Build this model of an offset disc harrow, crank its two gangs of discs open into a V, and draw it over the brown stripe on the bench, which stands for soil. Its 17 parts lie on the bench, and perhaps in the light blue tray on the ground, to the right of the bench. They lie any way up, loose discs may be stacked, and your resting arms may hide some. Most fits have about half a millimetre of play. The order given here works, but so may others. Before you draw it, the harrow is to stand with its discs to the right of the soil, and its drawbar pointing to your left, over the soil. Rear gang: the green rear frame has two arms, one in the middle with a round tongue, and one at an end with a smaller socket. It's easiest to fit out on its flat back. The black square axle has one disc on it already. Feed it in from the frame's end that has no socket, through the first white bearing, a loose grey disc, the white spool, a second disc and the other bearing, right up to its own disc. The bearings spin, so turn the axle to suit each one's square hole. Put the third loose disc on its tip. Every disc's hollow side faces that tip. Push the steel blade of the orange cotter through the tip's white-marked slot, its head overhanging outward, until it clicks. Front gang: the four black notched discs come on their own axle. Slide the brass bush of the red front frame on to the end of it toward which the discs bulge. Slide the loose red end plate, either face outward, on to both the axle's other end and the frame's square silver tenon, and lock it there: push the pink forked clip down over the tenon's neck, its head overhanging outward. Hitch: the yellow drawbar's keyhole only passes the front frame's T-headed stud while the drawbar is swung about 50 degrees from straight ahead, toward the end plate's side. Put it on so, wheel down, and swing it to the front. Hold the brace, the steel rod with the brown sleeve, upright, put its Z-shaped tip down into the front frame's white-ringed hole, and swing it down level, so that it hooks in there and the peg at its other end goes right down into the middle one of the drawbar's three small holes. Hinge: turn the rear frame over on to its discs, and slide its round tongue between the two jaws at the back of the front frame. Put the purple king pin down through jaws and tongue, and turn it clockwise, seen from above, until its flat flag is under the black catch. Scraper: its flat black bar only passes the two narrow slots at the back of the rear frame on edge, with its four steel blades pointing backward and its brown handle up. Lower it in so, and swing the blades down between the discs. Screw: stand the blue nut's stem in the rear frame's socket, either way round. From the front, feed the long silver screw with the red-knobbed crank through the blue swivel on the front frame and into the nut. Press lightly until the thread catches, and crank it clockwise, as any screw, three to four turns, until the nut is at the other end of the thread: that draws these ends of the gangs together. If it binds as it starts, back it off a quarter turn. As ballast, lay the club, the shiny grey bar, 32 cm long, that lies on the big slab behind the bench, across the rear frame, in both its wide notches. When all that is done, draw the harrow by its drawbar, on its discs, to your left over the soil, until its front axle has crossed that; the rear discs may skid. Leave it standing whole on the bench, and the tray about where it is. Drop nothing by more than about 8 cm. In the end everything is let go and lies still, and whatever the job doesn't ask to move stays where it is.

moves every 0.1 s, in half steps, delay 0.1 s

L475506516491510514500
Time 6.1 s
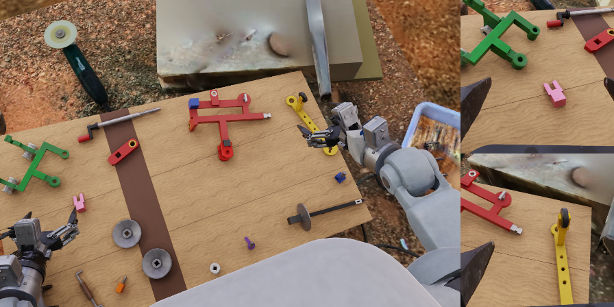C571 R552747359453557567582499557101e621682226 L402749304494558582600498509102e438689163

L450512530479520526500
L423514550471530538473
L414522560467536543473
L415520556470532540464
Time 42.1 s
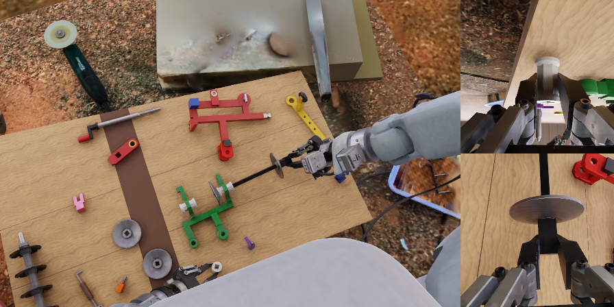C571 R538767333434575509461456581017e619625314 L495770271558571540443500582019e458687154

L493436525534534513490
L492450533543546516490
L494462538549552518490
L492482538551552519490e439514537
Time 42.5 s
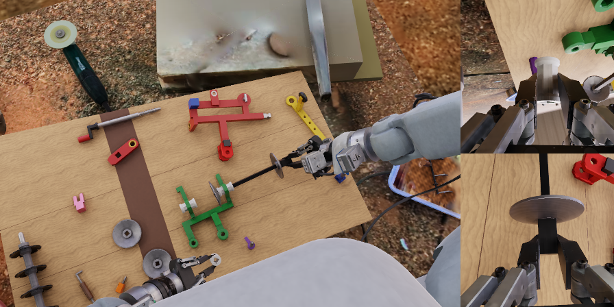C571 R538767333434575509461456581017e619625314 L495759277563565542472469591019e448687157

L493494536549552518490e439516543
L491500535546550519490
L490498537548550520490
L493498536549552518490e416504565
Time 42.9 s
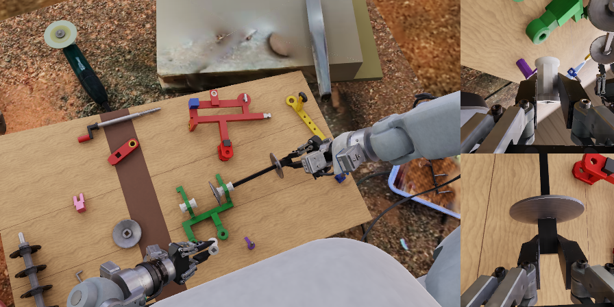C571 R538767333434575509461456581017e619625314 L494758283569560540506440580019e435689165

L491498535549552518490e356474587
L489500534548552520490
L491502529545554521490
L493500530546554519490e387444624
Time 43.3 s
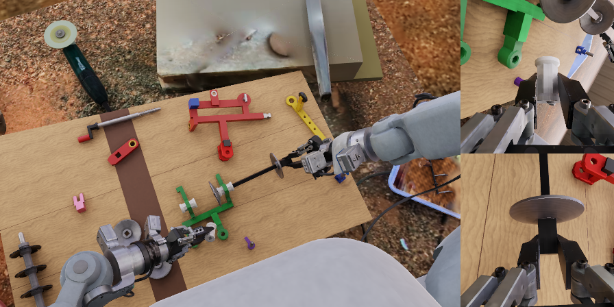C571 R538767333434575509461456581017e619625314 L493756292576556533543419539019e410683185

L491502531548554520490e418452617
L488502532547552522490
L489500534548552520490
L492496540547550518490e476478587
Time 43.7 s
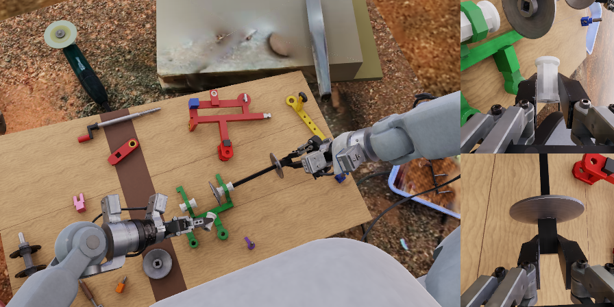C571 R538767333434575509461456581017e619625314 L492756297579557524560420495019e397677203

L492496540546550519490e475468591
L489498536546550519490
L490496537545546517490
L492502533537540514490
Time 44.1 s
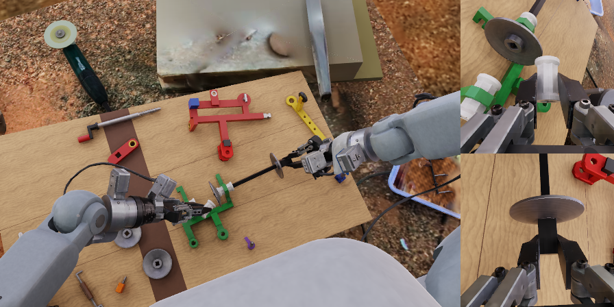C571 R538767333434575509461456581017e619625314 L491755304578560516558438447019e394672219

L493504530531534514490e495478558
L493510525529530513490e496480550
L492512521528530511490
L496512516521522508490
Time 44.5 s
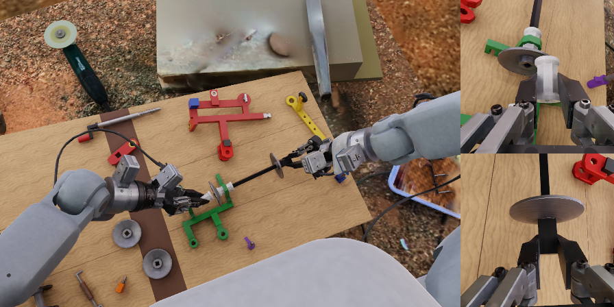C571 R538767333434575509461456581017e619625314 L490757309576565511544462419019e394669230

L497510514514516507490
L497504507507508503490
L498500506
hold
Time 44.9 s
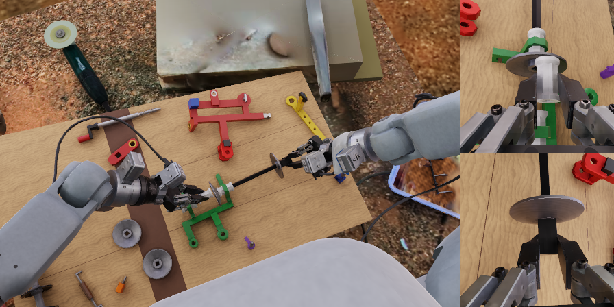C571 R538767333434575509461456581017e619625314 L490758311575566510539468414019e394669233

hold
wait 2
R500500496500502500490 L498514499499500504490
R500498494 L499528497497502507490
R500498494 L501534498496504509490
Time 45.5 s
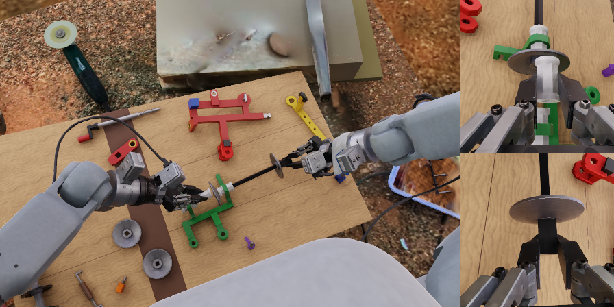C571 R538767332434575510462456581017e619625314 L490761310573568508539468414019e395669234

L499530502497502507490
L499522504498502506490
L500512504
L506502507
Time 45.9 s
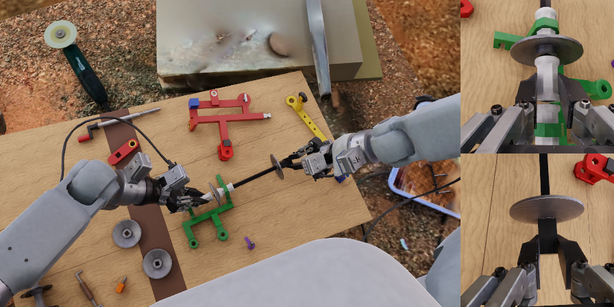C571 R538767332434575510462456581017e619625313 L490765310571570506539468414019e397670237

L507500505
L507500505
R496500500 L504502506
R491500496 L500500504
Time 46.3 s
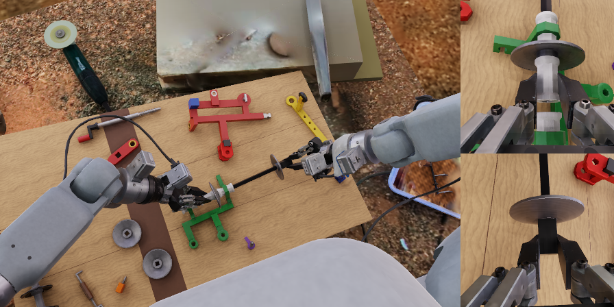C571 R538767332434575510462456581017e619625313 L491765311571570506539468414019e397671238

R487500495 L499500502
R485500494
R489500496
R493500497 L500498504
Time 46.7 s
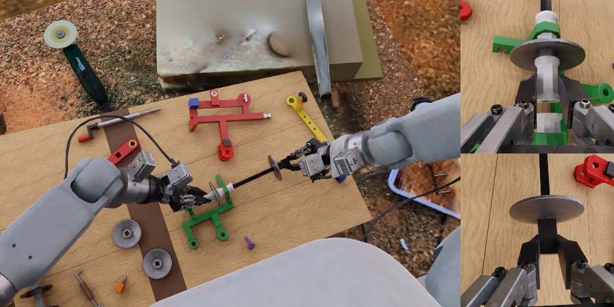C571 R537767331435575510462456581017e619625314 L491765311571570506539468414019e397671238

R496500499 L500498504
R496500499
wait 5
R491500495
R485500490
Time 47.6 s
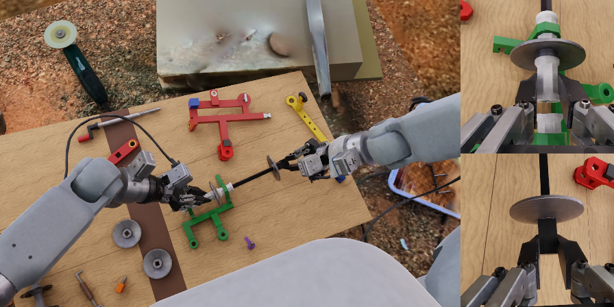C571 R535767331434575510462456581017e618625314 L491765311570571506539468414019e397671238

R479500488
R478500485
R478500485
R480500486
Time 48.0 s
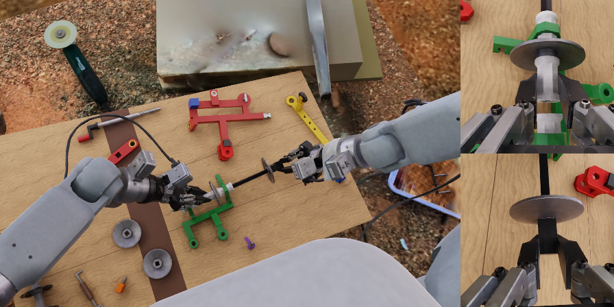C571 R531767329434575510462456581017e617626315 L491765311570571506539468414019e397671238

R486500491
R496500494
R500500496 L500500500500500500514
L500500500500500500511
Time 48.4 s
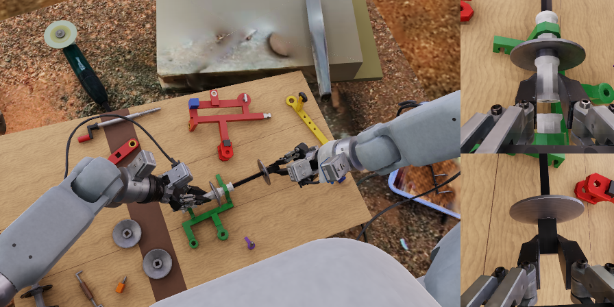C571 R530767328434575510462456581017e616626316 L491765311570571506539468414019e397671238

L500500500500500500509
L500504496
L500504496
L500504496
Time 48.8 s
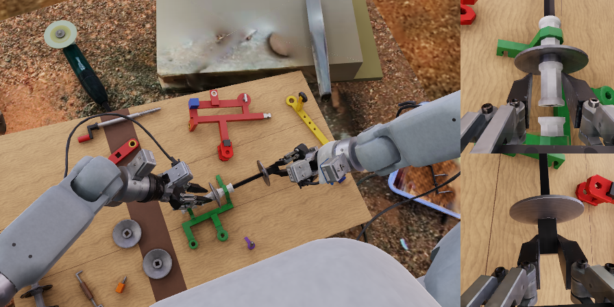C571 R529767328434575510462456581017e616626316 L492765312571571506539469414028e397670238

L500504496
L487490495
L474478495
R504502501486502493490 L459466495499498502500
R504502501471502485490 L458460497500500504500
R500500504468498484490 L447464489499502521500
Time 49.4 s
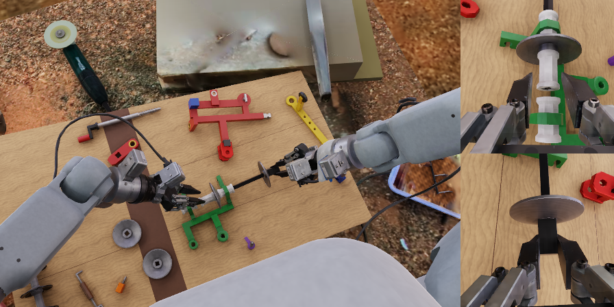C571 R530767327438579502461467586017e615625317 L485760310569572506540468414028e393666236

R500498506469498486490e479494516 L436470478497504535500
R502500507469500486490e477500515 L434478471496506539509
R500500511469502486490 L435488469495506541509
R498500512470500484490 L434494471495504541524
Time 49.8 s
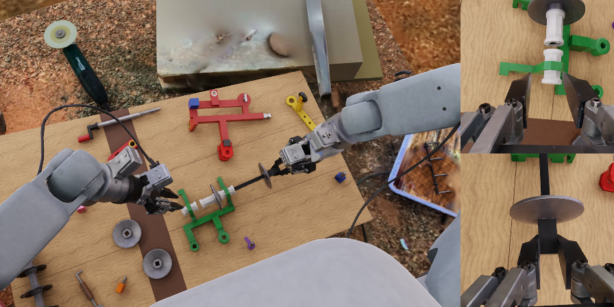C571 R531767325446583484458491590017e610624321 L472757306550587502545476414033e389657236

R500498513470500484490 L435496469495504541519e481336597
R499500515470500484490 L419500465495508547530e504312621
R500502513470500484490 L411500464494508549520e534324621
R503502514474500488490e465530515 L409498464495508547527
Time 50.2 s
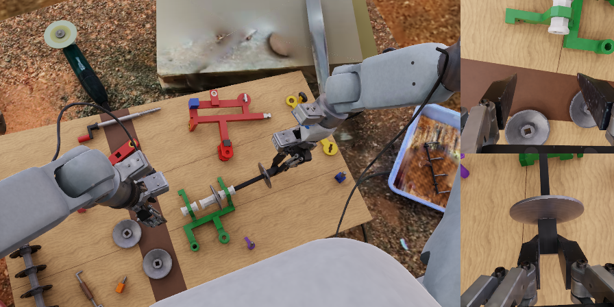C571 R531766324457581460458521589017e599626326 L458757299520598497550488414068e390629255

R507502515482502491490e476528508 L413498465494506545518
R506504513491502495490 L429514467493506540512e582422590
R500502513 L436528476495506537500e582458582
R500502506 L454532481497504525500
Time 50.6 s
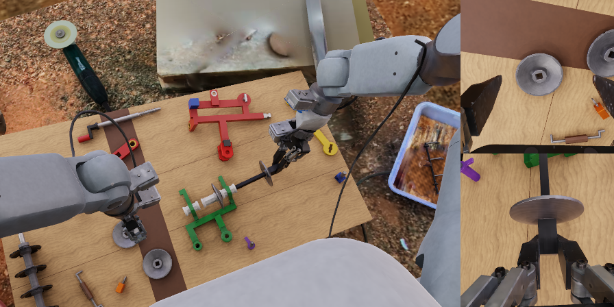C571 R532766326460579453459530586017e595629328 L444760292491599493548498413086e402612272

R500502504 L467526492499502515500
R499502504 L485516494498500506500e526498522
R499502504 L496506499e522490517
R499500504 L494498504
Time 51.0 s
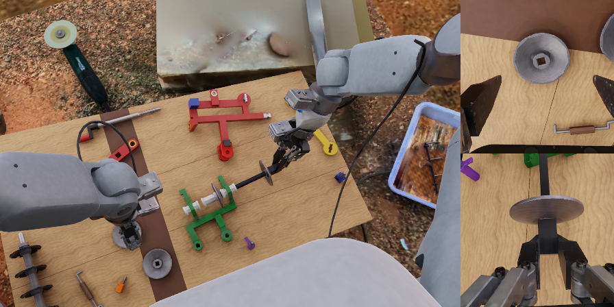C571 R532766326460579454459530586017e595629328 L441764291485599492547500412086e408611278

R499500504 L495500502
R499500504 L497500503
R499500504 L499500504
R499500504
R499500504
R499500504
R499500504
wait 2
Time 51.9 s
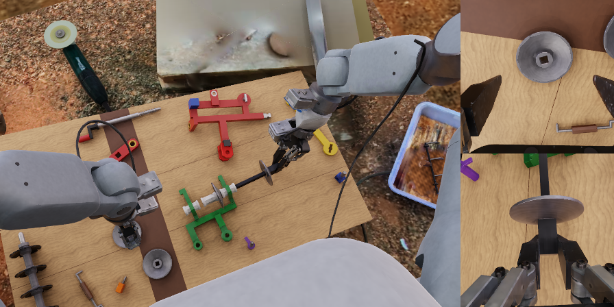C571 R532766326460579454460530586017e595629328 L440764291485599492548501412086e409611279

hold
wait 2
L496520499500494500500
L494538498502490501500
L495532496500492500500e525512520
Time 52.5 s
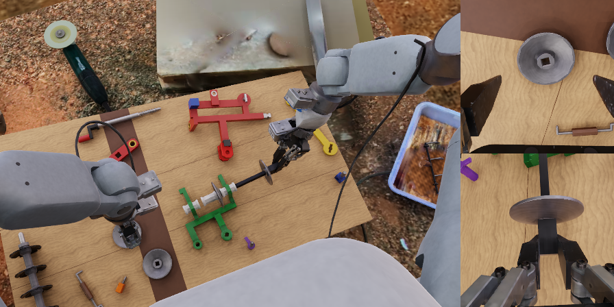C571 R532766326460579454460530586017e595629328 L440767292485599493551501414086e410612280

L498528495500494500500e533502525
L489526500501496503500
L488526493
L494520493499496502500e523504517
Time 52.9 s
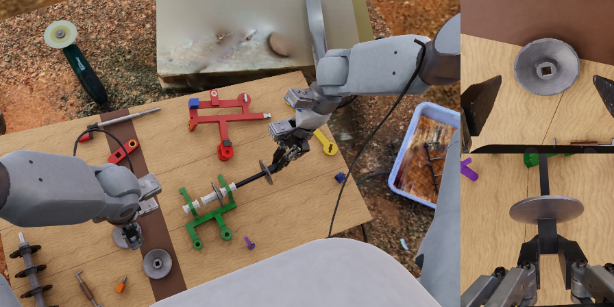C571 R532766326460579454460530586017e595629328 L439772291485599492554501416086e414615283

L495516496e529498519
L491514501
L490514498
L495516496
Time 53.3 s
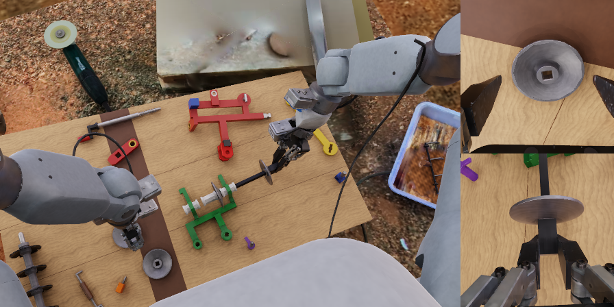C571 R532766326460579454460530586017e595629328 L439775291485599492555502416086e417616285

L497512497
L497510497e512502507
L497508497e512500507
L495506496500500500460
